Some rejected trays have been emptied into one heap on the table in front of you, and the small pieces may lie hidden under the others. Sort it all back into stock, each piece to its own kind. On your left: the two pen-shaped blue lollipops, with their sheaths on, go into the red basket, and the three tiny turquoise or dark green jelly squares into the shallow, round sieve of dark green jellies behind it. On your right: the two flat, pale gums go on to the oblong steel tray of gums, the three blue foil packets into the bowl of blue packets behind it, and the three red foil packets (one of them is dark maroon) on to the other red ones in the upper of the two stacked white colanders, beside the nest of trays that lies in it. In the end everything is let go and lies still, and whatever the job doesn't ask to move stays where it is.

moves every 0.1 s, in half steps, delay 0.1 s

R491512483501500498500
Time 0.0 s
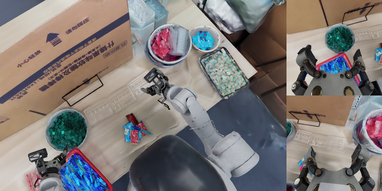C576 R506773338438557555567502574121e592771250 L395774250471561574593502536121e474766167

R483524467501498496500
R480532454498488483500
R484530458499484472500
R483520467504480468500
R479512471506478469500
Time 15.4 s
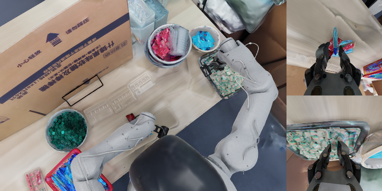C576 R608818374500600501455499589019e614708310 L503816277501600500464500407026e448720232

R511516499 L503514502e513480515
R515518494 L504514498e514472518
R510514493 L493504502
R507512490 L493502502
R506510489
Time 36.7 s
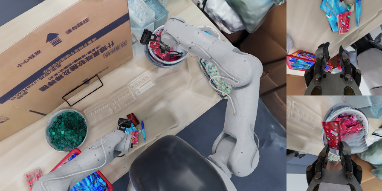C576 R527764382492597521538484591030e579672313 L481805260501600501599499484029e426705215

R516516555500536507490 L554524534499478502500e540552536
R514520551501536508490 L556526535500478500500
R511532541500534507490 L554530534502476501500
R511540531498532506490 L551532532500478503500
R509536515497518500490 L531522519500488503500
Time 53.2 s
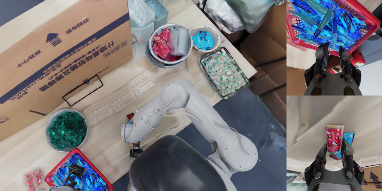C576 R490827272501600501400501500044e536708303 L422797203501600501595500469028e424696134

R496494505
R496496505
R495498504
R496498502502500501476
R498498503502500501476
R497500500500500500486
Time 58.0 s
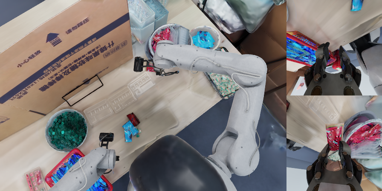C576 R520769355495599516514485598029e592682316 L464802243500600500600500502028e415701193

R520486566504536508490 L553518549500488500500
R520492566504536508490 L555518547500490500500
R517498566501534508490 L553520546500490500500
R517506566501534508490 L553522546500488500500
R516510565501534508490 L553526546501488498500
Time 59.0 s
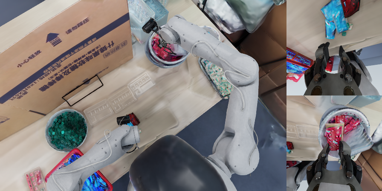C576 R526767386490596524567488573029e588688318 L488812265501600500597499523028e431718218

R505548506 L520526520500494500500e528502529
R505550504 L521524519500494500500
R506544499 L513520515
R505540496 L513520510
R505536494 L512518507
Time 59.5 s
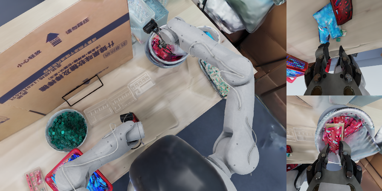C576 R526774388490596525568488573029e586692318 L491817270500600501596499527028e436719223

R505532494 L511516506e515494517
R506526495 L506512505e512488517
R506526495 L501510506
R504528495 L501512506
R505530494 L505514504
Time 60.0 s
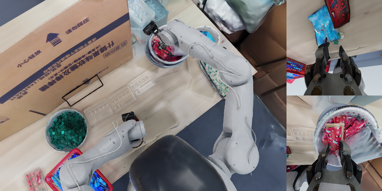C576 R526777388490596525568488573029e585693318 L493820271501600500596499527028e439719225

R505526494 L506512502
R506522495 L504506501e508494509
R506518495 L503504500e504490508
R505516494
R505516494
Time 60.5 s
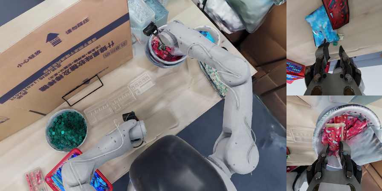C576 R526778388490596525568488573029e585694319 L493822271501600500596499527028e440719226

R506516495
R505516494
R502510497
R501504498
hold
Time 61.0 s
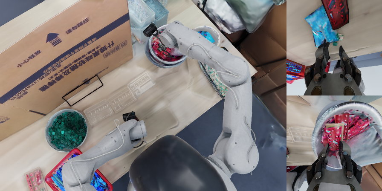C576 R527780388491597524568488573029e585695319 L493822271500600500596499527028e440720226

hold
L501504498508500503500
L504508495514500505500
L507510488509500502500
L506510489510502500500
L502510494513502503500e494498495
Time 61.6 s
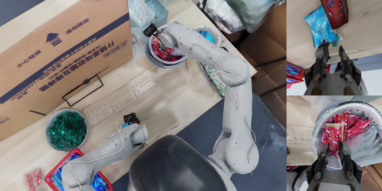C576 R527780388491597524568488573029e585695319 L494823271498599510596500526028e439722225

L503508490509500502500e498490503
L500508493
L501510498
L501514498
L501514498
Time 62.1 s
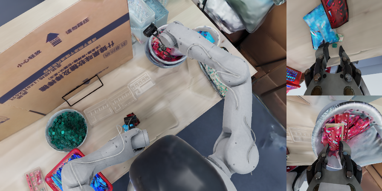C576 R527780388491597524568488573029e585695319 L494826270497599514596500527028e439721225

L501512498e511488516
L501510498e511482519
L494508501
L497510500
L500500500
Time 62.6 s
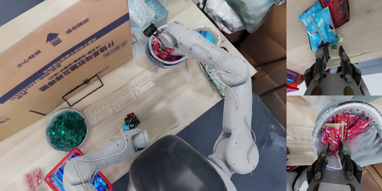C576 R527780388491597524568488573029e585695319 L495828270497599514596499526028e441720227

L500500500
hold
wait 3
R500500500500500500516 L498500499500500500480
R500500500500500500516 L498500499500500500480
R500500500500500500513 L500500500500500500488
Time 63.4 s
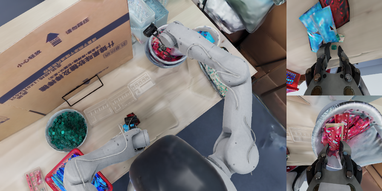C576 R527780388491597524568488573041e585695319 L495828270497599514596500526014e441720227

L500500500500500500495
L500500500500500500495
L500500500500500500495
L500500500500500500504
R500488500 L500486500
R500476500 L500472500
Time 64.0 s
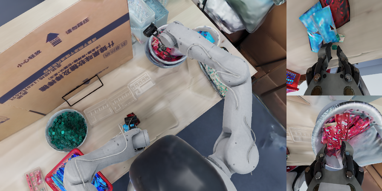C576 R527780387491597523567488573044e585694319 L495828270497599514597500526014e440719227

R498448503 L500450503501500498490
R495420506 L500436503
R493438510 L499456504e494458511
R493468510 L499484504e503474512
R495484506 L496498502
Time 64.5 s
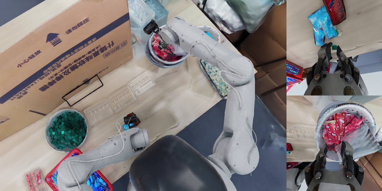C576 R527772387492597523567489573044e586691318 L494818270497599514596499527013e438713227

R497486508
R495486506
R496486505
R496488505
R498492503
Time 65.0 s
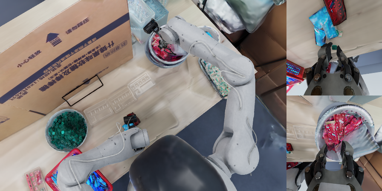C576 R527771387491597523567489573044e587691318 L494818270497599514597499526013e438712228

R499496502
hold
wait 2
R495482486 L479492501499502502490
R490466474 L455486503499504502490
R481472455496500499500 L433480509500508503490
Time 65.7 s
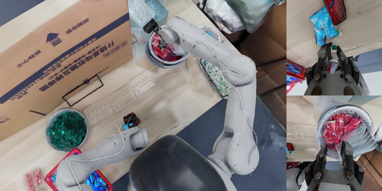C576 R526767385491597523568488573044e588689318 L492816270498599514597499524013e437708227

R477488442494502498500 L427480507500510503490e482432494
R474500432493500500500 L425478506502510504490e486430495
R474504432493500500500 L421478505501512506490
R476508433492500497500 L422480506499512504490
R473510434492500497500 L422480506501510506490
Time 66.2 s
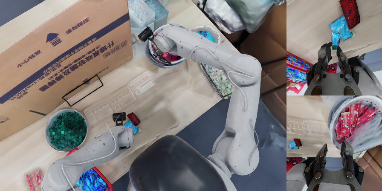C576 R520767369494598518569491572044e589687317 L475811272499599514599499512013e433694225

R470516434491500498500 L422482506499510504490
R470520434491500498500 L425484506498510503490
R472530435492500497500 L421484507496510505490
R473538434492500497500 L422484506495510504490
R476548433490500497500e482528507 L421486507496510502490e483488477
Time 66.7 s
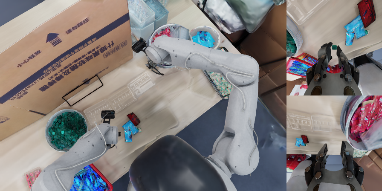C576 R513770354495599513571494570044e586687317 L458807272499599511600501501013e430686221

R474550435490500497500e480530507 L421488507498510503490e481494475
R475554438491500495500 L424490507496510502490
R475554438491500495500 L425490506496510502490
R476556439488500496500 L420492506498510503490
R476556439488500496500 L421494505496510502490
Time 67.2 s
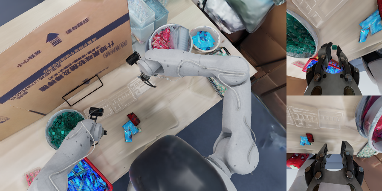C576 R506780341497600507572498570044e580692318 L441805274500600508599501489013e427684217

R477556442491500495500 L421496505496510502490
R476556439491500495500 L421498505496510502490
R476556439491500495500 L422500500494510501490e489524491
R476556439491500495500 L423502502494510501490e489528491
R476554439492500497500 L425504506496508502490
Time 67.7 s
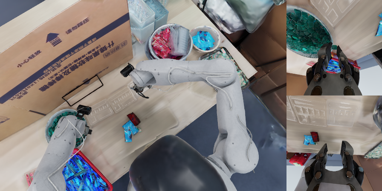C576 R499791328499600501573500569044e572699318 L422803275501600503597500477013e426687216

R476554439 L426506504496510502490
R478556437497502498500e472548494 L435514503497510500490
R479556436e473550492 L442524501497508500490
R477556435 L457532500
R478556437496500499500 L468536498
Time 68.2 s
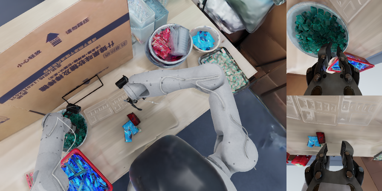C576 R491802316499600501574500568044e565708317 L407807277501600501595499469013e426695218

R479558439 L482532497
R482560438497502498500 L488528496
R485558443 L494516498499500502516
R487556447 L496508495499500502516
R492552458 L497502498499500502512
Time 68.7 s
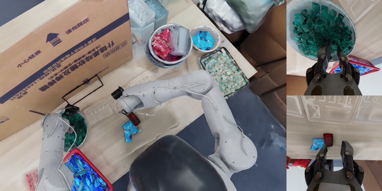C576 R485813305499600501575500567044e558716313 L405812277501600501595499469026e428700219

R494548462 L497502498
R498540470e480516487 L497490498e491496488
R501534476e483508489 L497478498e488488486
R505522486 L500472500
R503510492 L497470500
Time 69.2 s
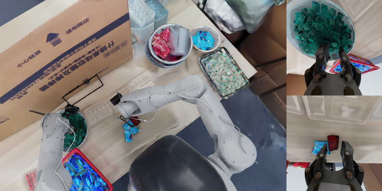C576 R484820300499600501575500566044e554720311 L405809276501600500595499469027e427699218

R506508492 L496474499
R506508492 L496480499
R506508492 L497484500
R506508492e492488501 L497484500
R505508494e490486500 L497484500
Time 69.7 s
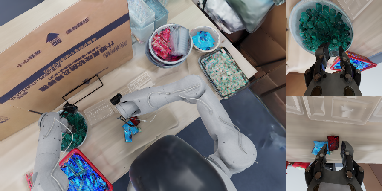C576 R485822299500600498575501566044e553720310 L405804276501600500595499469027e425695217

R498498506 L497484500
R495496504 L497488500
R497496500 L497494500
hold
hold
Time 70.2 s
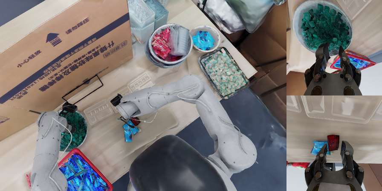C576 R484821299500600500575500566044e552719310 L405802276500600500595500469027e425693216

hold
hold
hold
hold
R499506502
R497510500
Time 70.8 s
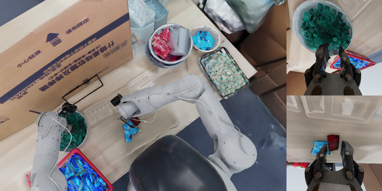C576 R484822299500600500574501567044e552719310 L405802276500600500595500469027e425693216

R497512500
R500516497
R504520495
R508524493e489500494
R508520493e490496497
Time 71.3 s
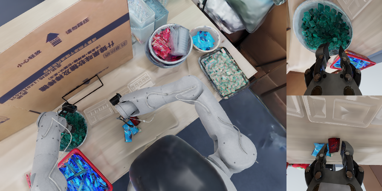C576 R483825299499600499575501566044e550719309 L405802276500600500595500469027e425693216

R506510499
R499506504
R500510503
R503512500
R502514497
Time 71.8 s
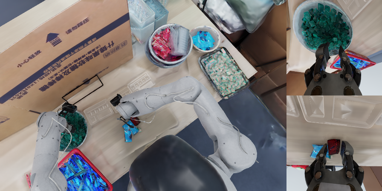C576 R483826300499600500575500567044e549719309 L405802276500600500595500469027e425693216

R505518494e489498494
R509520492e489498494
R506514499
R498508506
R499510502
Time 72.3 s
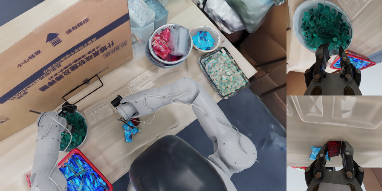C576 R483829300500600500574501567044e547719308 L405802276500600500595500469027e425693216

R504510498
R505508496
R506508495
R506508495
R506508495
R506508495
R505508494
R500500500
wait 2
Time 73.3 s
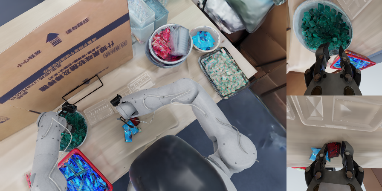C576 R483829300500600500575500566044e547719308 L405802276500600500595500469027e425693216

hold
hold
R500504500
R500506500
R501504498502500501478
R502504497502500501478
